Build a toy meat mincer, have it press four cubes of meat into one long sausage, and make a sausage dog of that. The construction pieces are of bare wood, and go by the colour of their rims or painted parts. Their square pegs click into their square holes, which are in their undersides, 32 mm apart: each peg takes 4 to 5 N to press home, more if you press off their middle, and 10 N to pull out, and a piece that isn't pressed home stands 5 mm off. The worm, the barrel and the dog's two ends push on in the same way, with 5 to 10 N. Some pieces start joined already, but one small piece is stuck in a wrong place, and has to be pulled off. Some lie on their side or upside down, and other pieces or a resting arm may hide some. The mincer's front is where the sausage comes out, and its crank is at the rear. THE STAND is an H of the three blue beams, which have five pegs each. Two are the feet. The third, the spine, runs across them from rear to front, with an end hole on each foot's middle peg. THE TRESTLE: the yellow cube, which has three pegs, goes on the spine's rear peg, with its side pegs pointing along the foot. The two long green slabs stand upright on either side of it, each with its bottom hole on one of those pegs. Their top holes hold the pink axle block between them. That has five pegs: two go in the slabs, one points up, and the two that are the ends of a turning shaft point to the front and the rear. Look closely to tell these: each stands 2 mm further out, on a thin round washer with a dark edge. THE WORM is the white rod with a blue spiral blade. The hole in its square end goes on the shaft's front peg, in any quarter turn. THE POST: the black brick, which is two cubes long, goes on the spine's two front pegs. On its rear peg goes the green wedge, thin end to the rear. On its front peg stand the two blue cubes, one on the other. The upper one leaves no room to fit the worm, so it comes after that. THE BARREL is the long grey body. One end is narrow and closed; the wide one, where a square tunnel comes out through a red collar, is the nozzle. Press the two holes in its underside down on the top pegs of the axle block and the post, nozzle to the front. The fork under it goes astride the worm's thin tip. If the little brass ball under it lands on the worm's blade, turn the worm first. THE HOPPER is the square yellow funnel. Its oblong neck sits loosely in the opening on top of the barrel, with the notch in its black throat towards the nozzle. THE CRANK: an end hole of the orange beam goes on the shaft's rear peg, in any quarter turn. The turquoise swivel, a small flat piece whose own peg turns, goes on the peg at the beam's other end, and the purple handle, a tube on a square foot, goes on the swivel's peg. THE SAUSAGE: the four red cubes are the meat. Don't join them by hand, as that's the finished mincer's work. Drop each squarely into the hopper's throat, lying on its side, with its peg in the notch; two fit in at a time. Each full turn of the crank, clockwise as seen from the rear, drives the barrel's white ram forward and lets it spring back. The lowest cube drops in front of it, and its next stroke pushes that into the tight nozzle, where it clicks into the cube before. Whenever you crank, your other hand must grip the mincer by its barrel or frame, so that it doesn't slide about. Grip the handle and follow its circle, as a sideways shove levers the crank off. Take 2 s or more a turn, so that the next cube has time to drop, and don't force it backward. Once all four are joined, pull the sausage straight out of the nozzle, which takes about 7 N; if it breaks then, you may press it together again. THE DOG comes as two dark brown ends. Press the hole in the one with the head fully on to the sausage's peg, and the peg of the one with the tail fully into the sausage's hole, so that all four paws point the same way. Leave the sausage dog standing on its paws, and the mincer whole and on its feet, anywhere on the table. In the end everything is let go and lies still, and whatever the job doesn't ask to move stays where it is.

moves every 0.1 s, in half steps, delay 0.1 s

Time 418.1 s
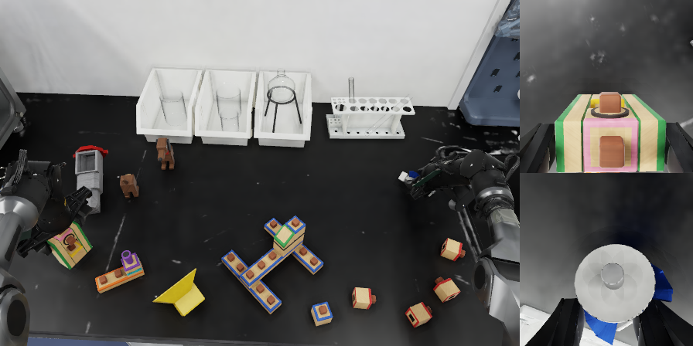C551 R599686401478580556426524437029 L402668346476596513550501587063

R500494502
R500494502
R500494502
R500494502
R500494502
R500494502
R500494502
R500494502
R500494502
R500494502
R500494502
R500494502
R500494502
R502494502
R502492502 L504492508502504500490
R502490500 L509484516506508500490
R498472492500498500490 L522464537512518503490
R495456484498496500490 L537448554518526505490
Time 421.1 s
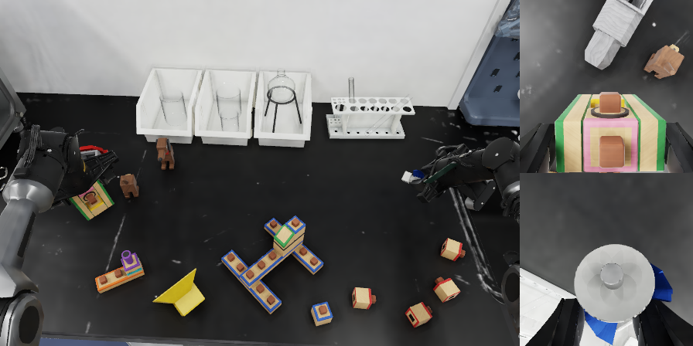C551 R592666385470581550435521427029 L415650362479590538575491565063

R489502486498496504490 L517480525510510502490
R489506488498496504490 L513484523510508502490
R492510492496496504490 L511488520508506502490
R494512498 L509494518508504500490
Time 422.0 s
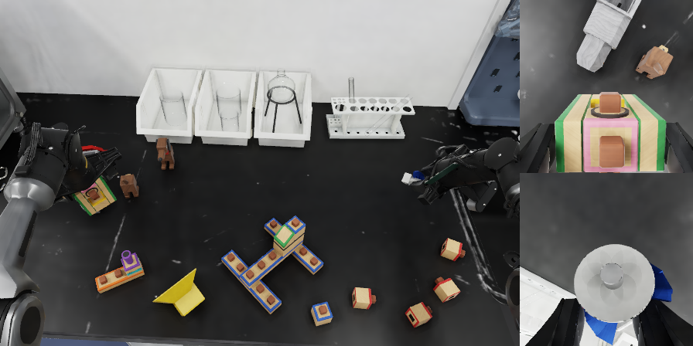C551 R591665383469581550436521426029 L416648364480589540577489563063

R496512500 L507496514506504502490
R494512500 L507496512
R494512500 L504496510
R496512500 L504496510
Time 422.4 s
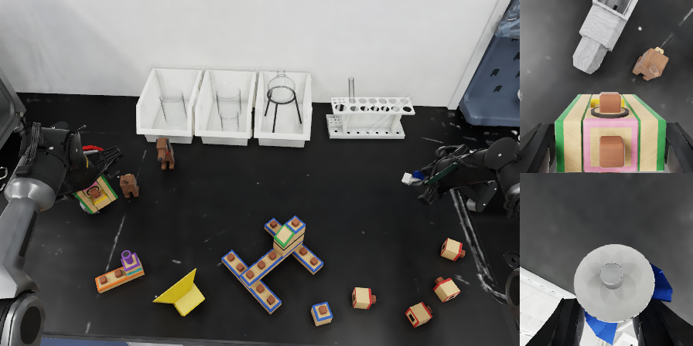C551 R591665383469581550436521426029 L416648364480589541578489562063

R496512500 L504496510
R494512500 L502496510
R494512500 L502496510
R496512500 L502496510
R496512500 L502496510
R494512500 L502496510
R496512500 L502498508
R496512500 L502498506
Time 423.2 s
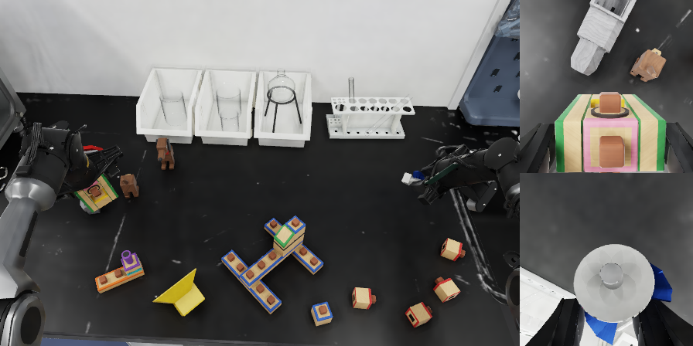C551 R591665383469581550436521426029 L417648365480588543578488562063

R496512500
R494512500
R496512500
R496512500
R496512502
R496512502
R496512500
R496512500
R496512500
R496512500
R496514500
R496512500
R498512500
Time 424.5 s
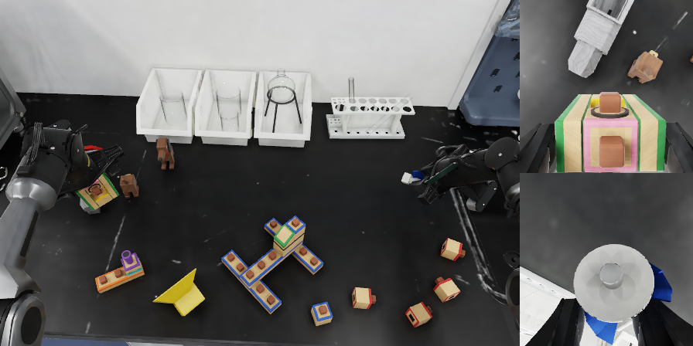C551 R591664383468581550436520426029 L417648365480588543578488561063

R498512500
R498512500
R498512500
R498512500
R498512500
R498510502
R500508500
hold
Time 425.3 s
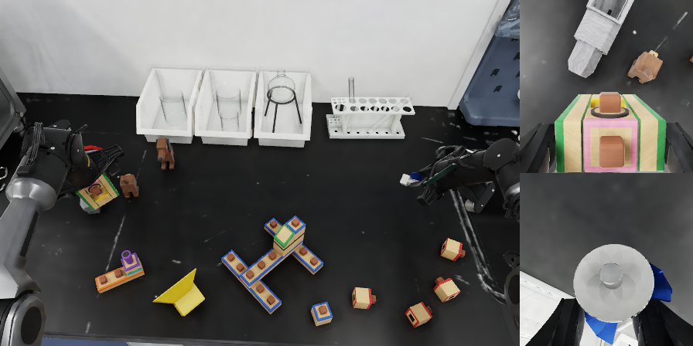C551 R590666383467581549436519426029 L417648365480588543578488561063

hold
hold
R498494490 L506498504500502500490
R493490482500498502490 L512492507502506500490
R482478459498492502490 L525482515504514504490
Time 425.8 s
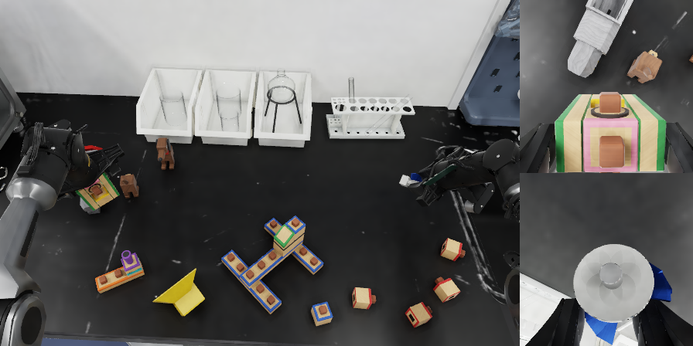C551 R590667382467581547436518425029 L417647366480588544579488560063

R473464441500488502490 L537472522506520506490
R471462437500488502490 L539472524508520506490
R473468439500490504490 L537474522508520504490
R475478447498490504490 L533478520508516504490
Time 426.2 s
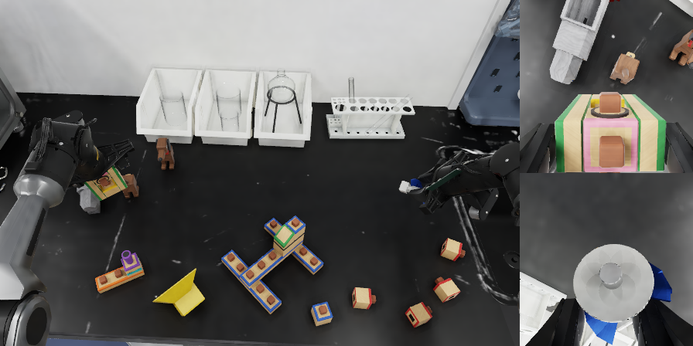C551 R586660373463581546441518421029 L423643369482585549586489550063

R478486453498492504490 L529480519506514502490
R482490461498492502490 L527482517506512500490
R484494467498494502490 L521484515506510500490
R487498473496496502490 L519488511504508500490
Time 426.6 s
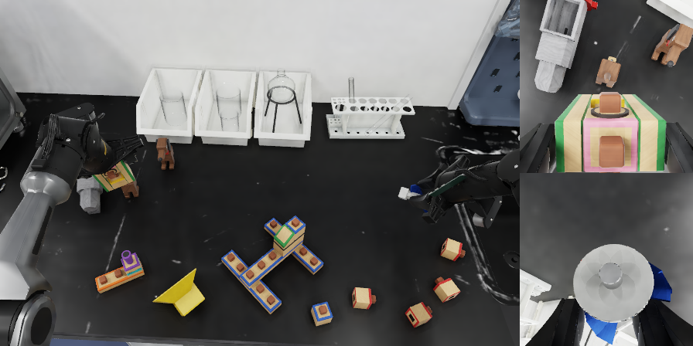C551 R583657366461580545444518419029 L426641371484584552589490544063

R489502478 L514490509504506500490
R489502480496496502490 L514490509504504498490
R487504479496496502490 L514490509504504498490
R487504479496496504490 L514488509506506498490
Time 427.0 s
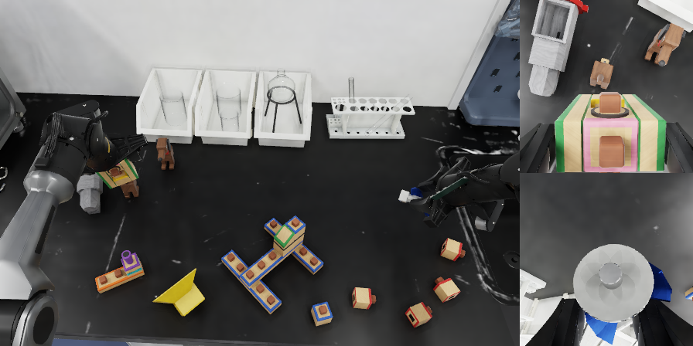C551 R582656364460580544445518419029 L428640372485583553591490541063

R487504479496496504490 L514488509506506500490
R489504484 L512490507504504498490
R491506488 L510490506
R494508492 L506492504
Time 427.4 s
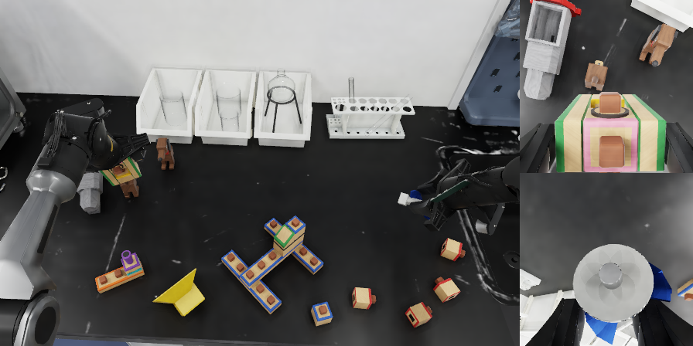C551 R581655362459580544445517418029 L429639373485583555592491539063

R494510492 L506494502
R494510492 L504496502
R494510494 L506496502
R494510494 L504496502
R494510494 L504496502
R494510494 L506496502
R494510494 L506496502
R494510494 L504496502
R496508496 L504496502
R496506496 L504496502
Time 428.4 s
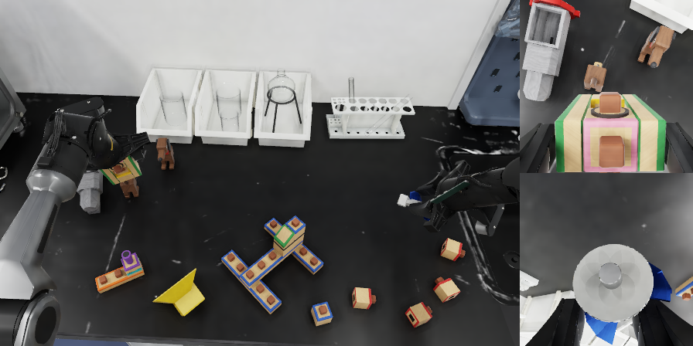C551 R581656361458580543446516418029 L429639373485582555592491539063

R498504498 L504496502
R498504498 L504496502
R498504498 L504496502
R498504500 L502496502
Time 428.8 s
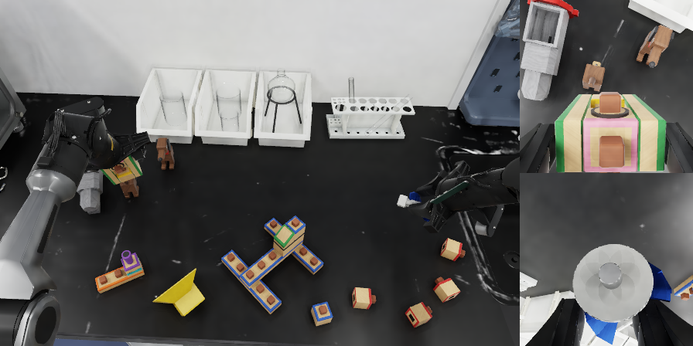C551 R581656361458580543446516418029 L430639373486582555592490539063

R498504500
hold
R498504500
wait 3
R496502490498498500490 L506496504502504502490
R491500480 L514492505504506502490
R482494455498492502490 L533482512506516506490
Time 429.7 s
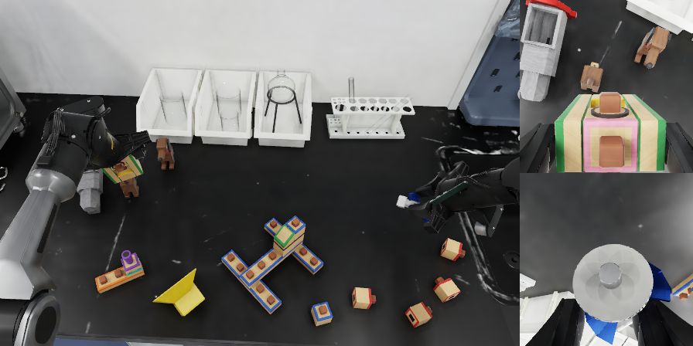C551 R580657360457580542446515417028 L430639373487582555592490538063

R473484435500488504490 L549472520510524508490
R473482439500490504490 L547472520510522508490
R473486435500490504490 L551474518510524508490
R471490427500488504490 L555474517510524508490
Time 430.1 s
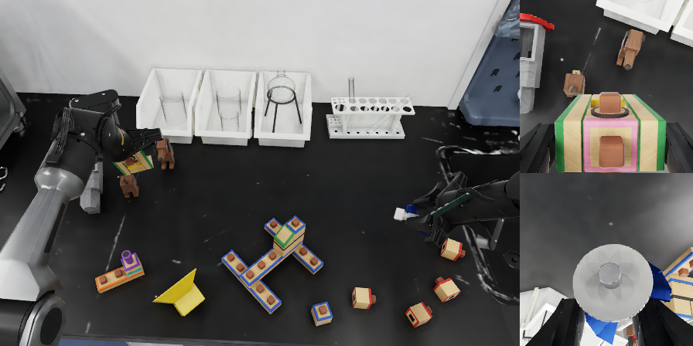C551 R576654350454579540450514414028 L438635376491579560596492526063

R466494420498486504490 L561472517510526508490
R473496439498490504490 L547478514508520506490
R471500439498490506490 L551476512510524508490
R467504434498490506490 L559474513510528510490
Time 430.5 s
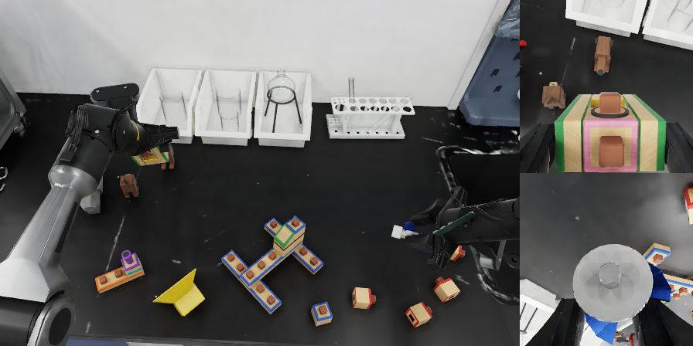C551 R571652339450578537455514412028 L446632377496577563599495513063

R465506432498490506490 L563474513512528509490
R465508448498492506490 L575472510514532509490
R466510462498492504490 L583470510515534511490
R473512477498494504490 L568474509512528509490
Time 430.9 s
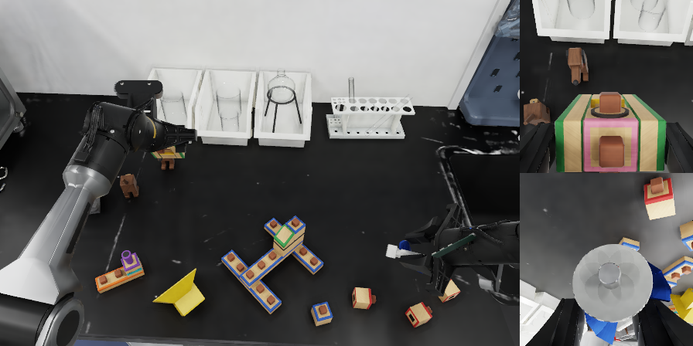C551 R566651329446577535460514410028 L457630379502574567600501495063

R481512489 L572472505512530509490
R488512499 L576474502514532509490
R494512502 L566474501514528507490
R496512502 L572474499514530509490
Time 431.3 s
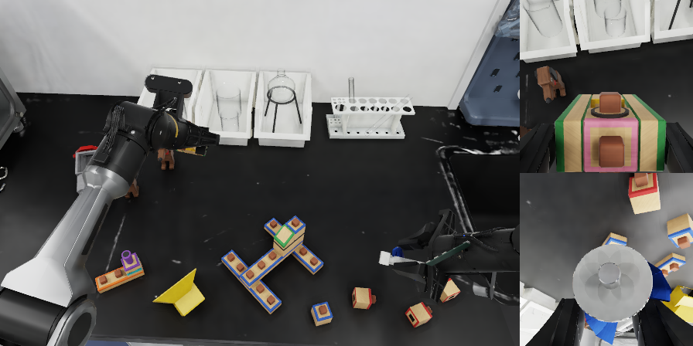C551 R563651327445576535462514409028 L468628379510572569597508478063

R498512502 L580472496516532509490
R498510502 L568472497514528507490
R500510502 L574472494516530507490
R500510502 L580470490516532509490
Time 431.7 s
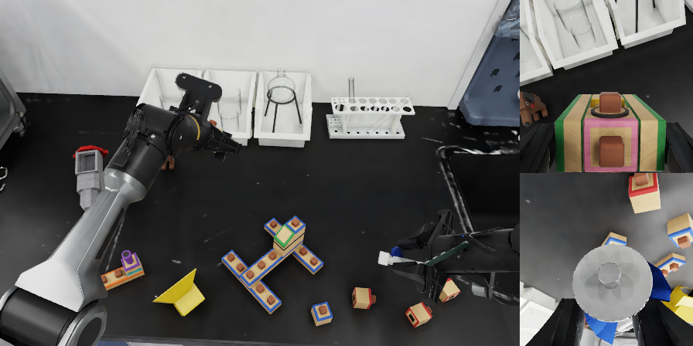C551 R563651327445576535462514409028 L479626378517570570591516462063

R500510502 L570472493516526507490
R500510502 L574472488516528507490
R500510502 L579472484518530507490
R500510502 L569472487516528507490
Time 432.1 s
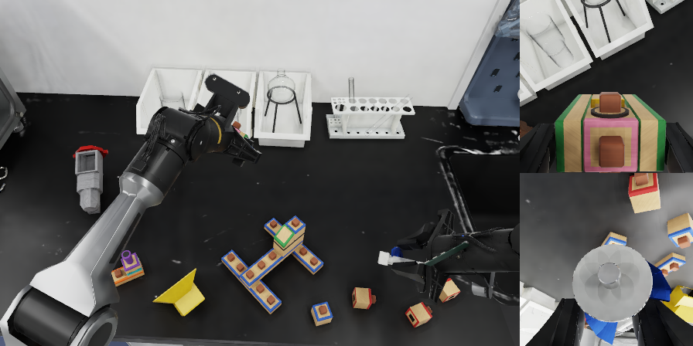C551 R563651327445576535462514409028 L490625375523568570583524449063

R500510502 L573472483518530507490
R500510502 L577472478518532507490
R500508502 L569474481516526505490
R500508500 L573478475516528505490
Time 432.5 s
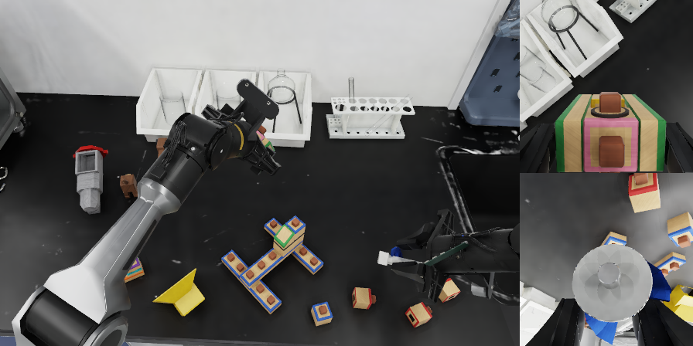C551 R563651328445576535461514409028 L502625372531566569570533437063

R500508500 L577480470516530507490
R500508502 L567478473516528505490
R500508502 L568486467514528505490
R500508502 L572488463516530507490
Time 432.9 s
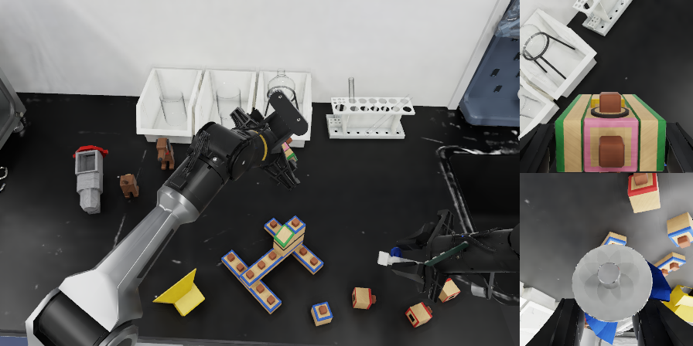C551 R563651327445576535461514409028 L512625367537565566557541429063

R500508502 L563490467514526505490
R500508502 L564500461512528507490
R500506500 L564508457510530510490
L558508461510526508490
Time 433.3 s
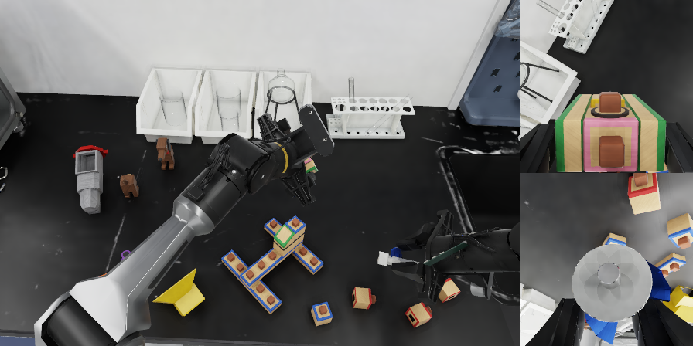C551 R563652328445576534461513409028 L522627361543564563541548423063

L558516455508528508490
L558520451508528510490
L552518453508526510490
L552522449506526510490
